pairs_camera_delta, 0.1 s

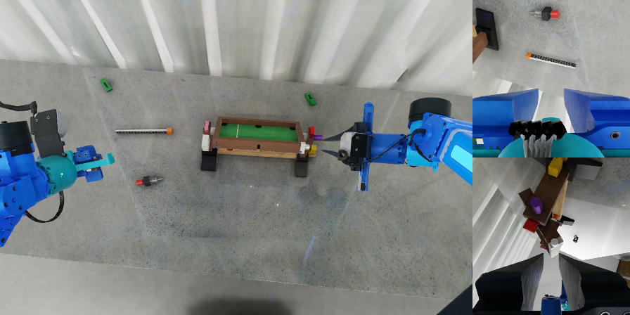R 193 -25 637, -79 -7 60, -7 100 2, 19. L -276 6 575, 10 -22 97, -97 19 14, 30. Camera 750, 0 -38 -92

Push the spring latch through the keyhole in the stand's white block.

R: position x=+23 y=+14 z=-9 rotation rx=-0.2 ry=+17.5 rz=+2.7 grip=+1 | L: position x=-38 y=+33 z=+5 rotation rx=+6.4 ry=+6.0 rz=+12.2 grip=+1
